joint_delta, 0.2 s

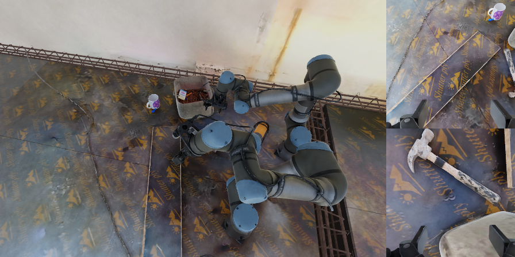R joints -58 -96 -108 -56 90 -94, 535 -122 198, 15 13 -98, 79 57 20, 88. L joints -45 -53 -100 -96 72 42, 352 346 496, 49 1 -87, -1 -100 -2, 88. Camera 52 618 1235, 38 -43 -82, -75 -66 0

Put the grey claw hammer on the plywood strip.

R521449503532507361500
